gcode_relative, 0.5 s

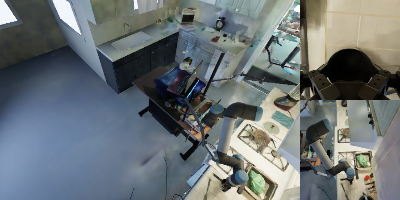R 444 -484 34, -1 0 -100, 7 -100 0, 72. Camera 203 -1107 1412, -48 43 -77, 67 75 0

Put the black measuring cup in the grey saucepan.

G91 G1 X-0.4 Y-0.1 Z10.9 A-0.2 B0.5 C0.1 S31.9
